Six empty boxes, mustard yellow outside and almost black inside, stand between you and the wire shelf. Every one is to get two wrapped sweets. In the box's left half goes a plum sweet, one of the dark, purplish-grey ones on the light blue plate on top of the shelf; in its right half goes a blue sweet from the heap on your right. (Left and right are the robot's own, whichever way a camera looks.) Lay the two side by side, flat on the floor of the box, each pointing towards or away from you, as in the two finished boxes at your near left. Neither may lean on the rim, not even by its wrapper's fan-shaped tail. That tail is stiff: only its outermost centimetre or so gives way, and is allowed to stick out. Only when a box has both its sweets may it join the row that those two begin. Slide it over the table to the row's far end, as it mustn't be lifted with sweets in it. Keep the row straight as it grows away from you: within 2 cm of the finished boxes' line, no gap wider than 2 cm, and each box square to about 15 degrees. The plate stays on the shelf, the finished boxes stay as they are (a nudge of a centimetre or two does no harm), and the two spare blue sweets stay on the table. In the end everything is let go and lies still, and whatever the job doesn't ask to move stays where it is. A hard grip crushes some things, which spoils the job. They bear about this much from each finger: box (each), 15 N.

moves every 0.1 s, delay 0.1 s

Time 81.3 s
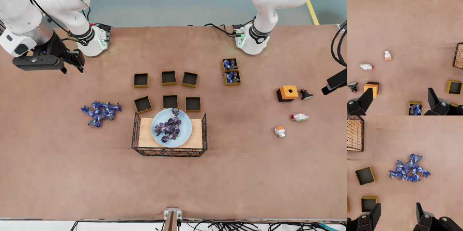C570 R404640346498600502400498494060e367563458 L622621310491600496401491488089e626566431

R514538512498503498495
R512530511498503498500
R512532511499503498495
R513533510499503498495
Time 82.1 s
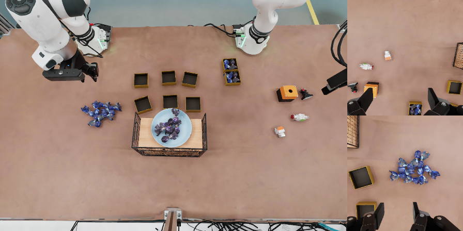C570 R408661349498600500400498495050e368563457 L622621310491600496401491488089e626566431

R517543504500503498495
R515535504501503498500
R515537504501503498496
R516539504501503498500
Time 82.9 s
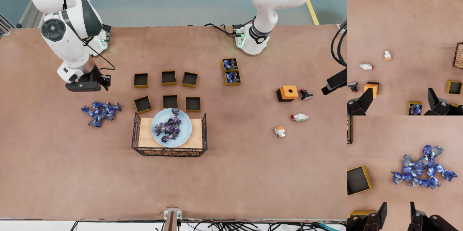C570 R413684351499600500400499496041e370564449 L622621310491600496401491488089e626566431

R513531503500502499495
R512529503
R511525503
R509520502
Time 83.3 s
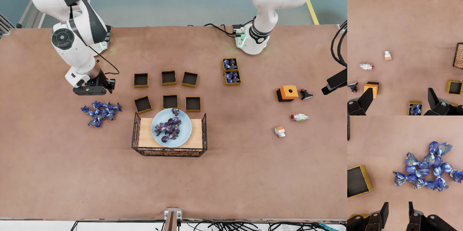C570 R415693352500600501400500497036e371564443 L622621310491600496401491488089e626566431

R508516501
R507513501
R506512501
R505511501
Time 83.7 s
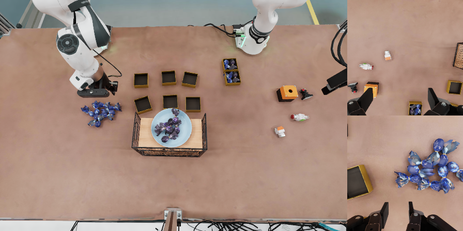C570 R416698352501600501400501497036e372565440 L622621310491600496401491488089e626566431

R505511501
R504511501
R504508500
R503506500
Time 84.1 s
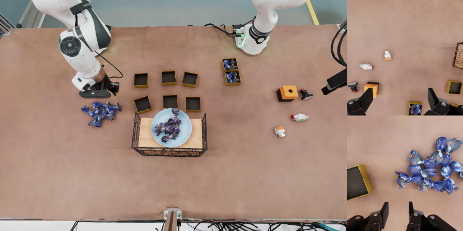C570 R417700352501600502400501498036e373565438 L622621310491600496401491488089e626566431

R503503500
R502502499
R502501499
R502501499
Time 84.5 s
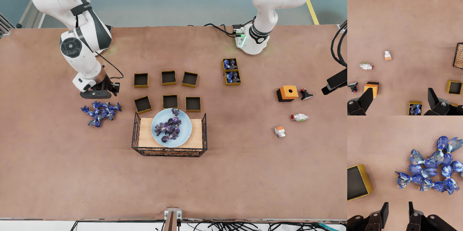C570 R417701352501600502400501498036e373565437 L622621310491600496401491488089e626566431

R502501500
R502501500
hold
hold
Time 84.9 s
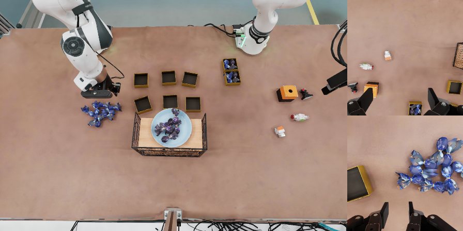C570 R418701352500600500400500498036e373565437 L622621310491600496401491488089e626566431

hold
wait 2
R491500494500495500500
R482500488500488500500
R471500484500482500500
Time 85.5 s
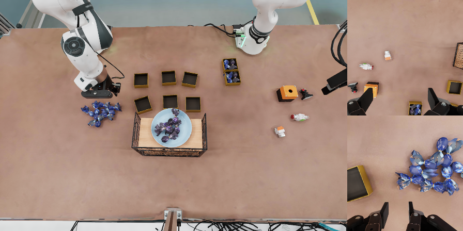C570 R418701352500600500400500497036e373565437 L622621310491600496401491488089e626566431

R462500482500478499500
R458502483501476499500
R458503486501476500500
R457508490501475500500
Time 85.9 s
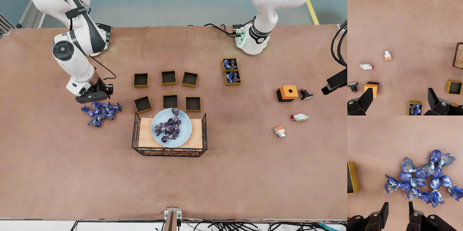C570 R408701347500600500403500477036e371565436 L622621310491600496401491488089e626566431

R456511492500473500500
R455515493500472499500
R454517493500471499500
R453519494500471500500
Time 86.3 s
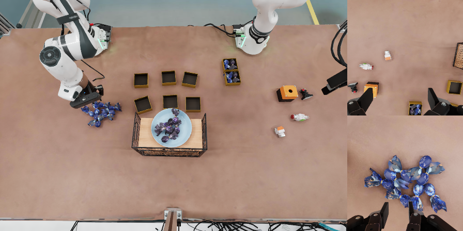C570 R395705345500600500412500453036e370566434 L622621310491600496401491488089e626566431

R455519494500472500500
R467515496501479500500
R471513496501481500500
R475511496500483499500
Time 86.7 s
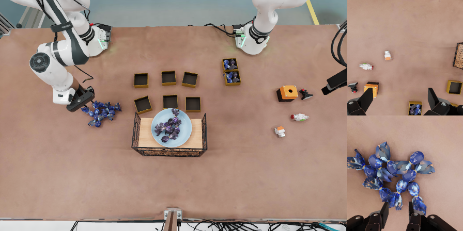C570 R384710343499600500426500433036e368567430 L622621310491600496401491488089e626566431

R476510496500483499500
R477509497500486499500
R479508498500488500500
R482507498500490500500
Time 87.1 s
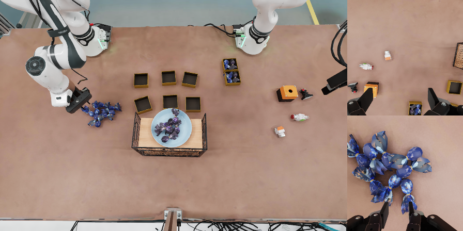C570 R378713342500600500436500423036e367568428 L622621310491600496401491488089e626566431

R484505499500491500500
R485505499500491499500
R485504499500491499500
R485504499500492499500
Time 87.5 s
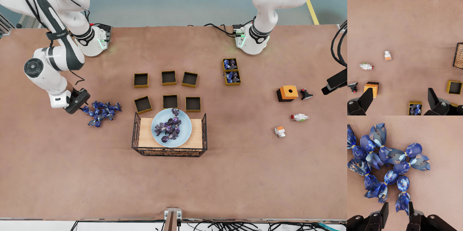C570 R375715342499600500442500419036e366568426 L622621310491600496401491488089e626566431

R486504499500493500500
R489503499500495500500
R492501500500496500500
R493500500500497499500
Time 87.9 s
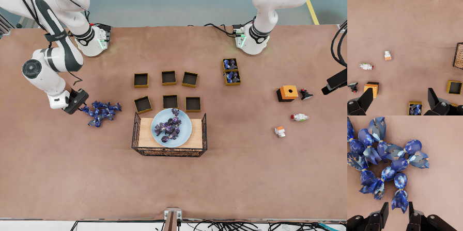C570 R373716341499600500445500416036e365568425 L622621310491600496401491488089e626566431

R494500500500497499500
R494499500
R494500500
R495500500
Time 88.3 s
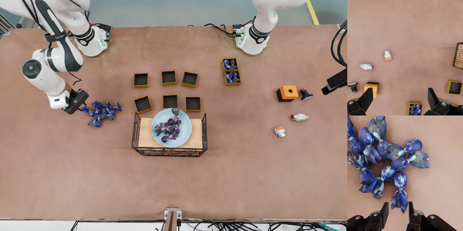C570 R372716341499600500447500415036e365568425 L622621310491600496401491488089e626566431

R497500500
hold
hold
R503500501
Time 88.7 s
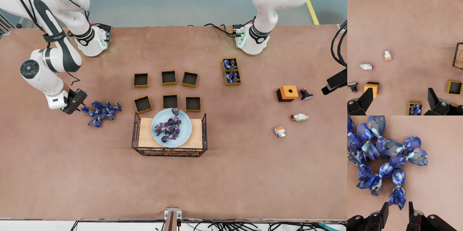C570 R370716341499600500448500414036e365568425 L622621310491600496401491488089e626566431

R503500501
R503500501
R502499500
R502499500
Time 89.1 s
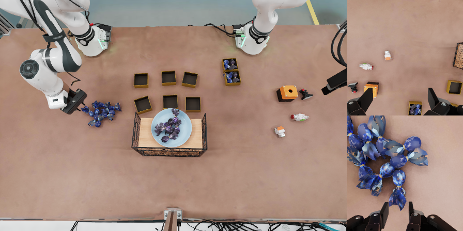C570 R370716341500600500448500415036e365568425 L622621310491600496401491488089e626566431

R502499500
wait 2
R505507498
R509514496500499500500
R510521495500498500500
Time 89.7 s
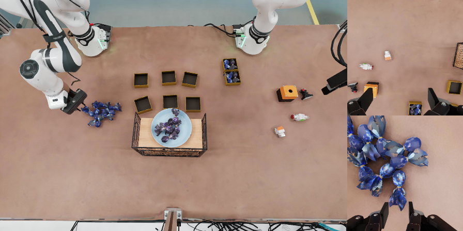C570 R371717341500600500448500415036e365569424 L622621310491600496401491488089e626566431

R511527494
R507527495
R504526494
R502523494
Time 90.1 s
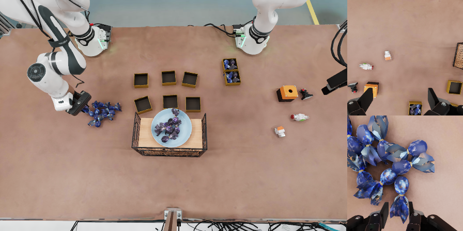C570 R374723341501600500449500414036e365571419 L622621310491600496401491488089e626566431

R501521493
R500520493
R500519494
R499514494
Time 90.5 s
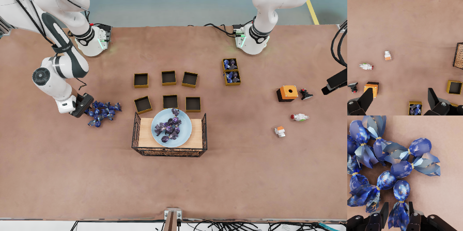C570 R374729341502600500449501414036e365573414 L622621310491600496401491488089e626566431

R499509494
R498505494
R498502494
R497502496
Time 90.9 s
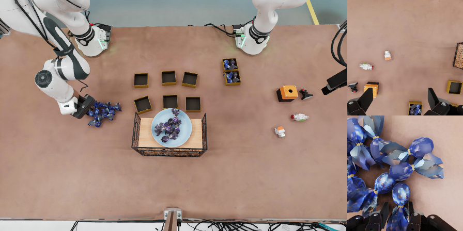C570 R374731340502600500449501414036e365575412 L622621310491600496401491488089e626566431

R498502498
R498502500
hold
R499500501501500501465
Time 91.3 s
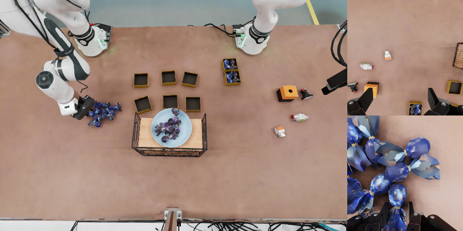C570 R374732339500600500449500414036e365575411 L622621310491600496401491488089e626566431

R500499501501500500465
R500499501501500500466
R500499501501500500481
R500499501501500500487
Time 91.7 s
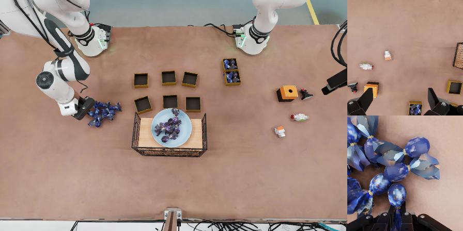C570 R374732339500600500449500414014e365576411 L622621310491600496401491488089e626566431

R500499501500500500487
R500499501500500500487
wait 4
R500493501
R500487501
R500475501
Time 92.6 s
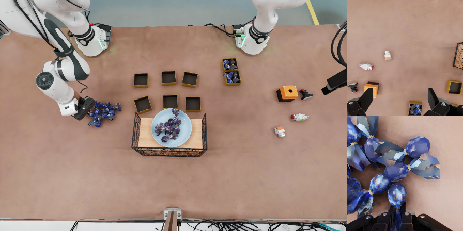C570 R374732339500600501449500414014e365575411 L622621310491600496401491488089e626566431

R500464500
R501454501
R501448502
R502453504
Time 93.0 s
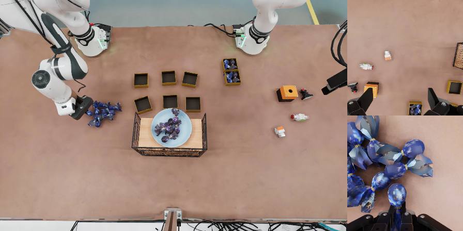C570 R373725338499600501449500414014e366573415 L622621310491600496401491488089e626566431

R503460505
R504474506
R504485507
R504493508
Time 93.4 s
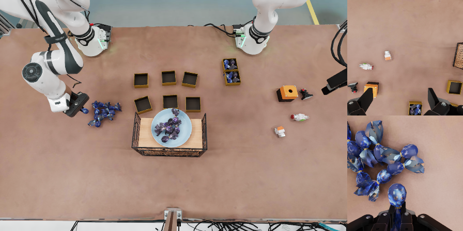C570 R373715338497600500450499414014e366569423 L622621310491600496401491488089e626566431

R504496508
R503496507
R501495504
R499495502
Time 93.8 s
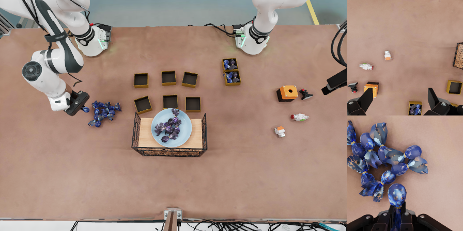C570 R374715339499600501449501414014e366569424 L622621310491600496401491488089e626566431

R498496500
hold
hold
R501502499
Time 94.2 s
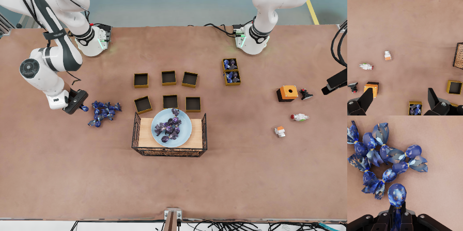C570 R374713340500600500449500414014e366568426 L622621310491600496401491488089e626566431

R501502499
R501502499
R501502498
R501502498
R501502498
R501502498
R501502498
R512502502500496500490
R523502506500492500490
R535502510500487500490
R543501514500485500490
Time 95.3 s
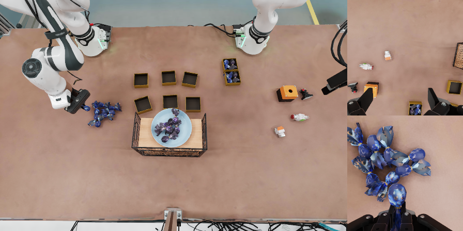C570 R377713341500600500453500412014e366568426 L622621310491600496401491488089e626566431

R546500516500483500490
R546499516499483500490
R545498517499482500490
R544497517499482501490
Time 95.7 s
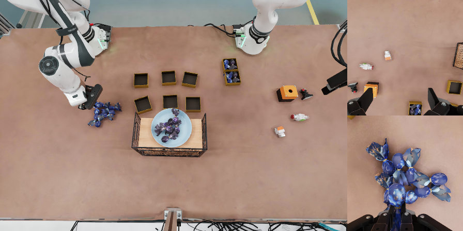C570 R391714345500600501468501405014e369568427 L622621310491600496401491488089e626566431

R532496513499487501490
R531496512498487501490
R532496513498485501490
R537496514498483501490
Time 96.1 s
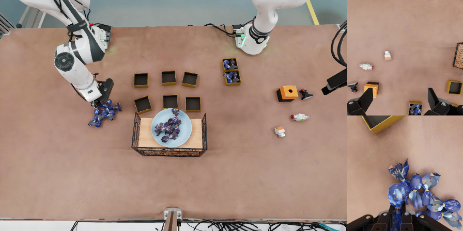C570 R404714349501600502482502402014e372568428 L622621310491600496401491488089e626566431

R530496511498486501490
R532496511498486501490
R534496510498485501490
R539496510498483501490
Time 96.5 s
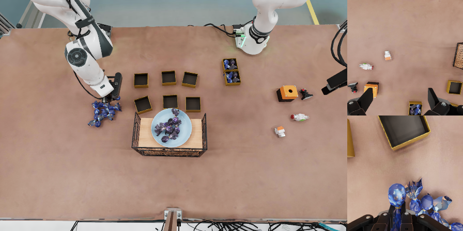C570 R415714354501600502496502400014e374568428 L622621310491600496401491488089e626566431

R531496506498486502490
R533497506498486502490
R535499506498484502490
R539500508499482502490
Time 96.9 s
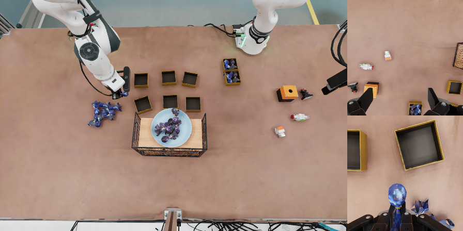C570 R426713358502600501510501400014e376568429 L622621310491600496401491488089e626566431

R532501505499486503490
R534503505500485503490
R536504505500484503490
R534505504500485503490
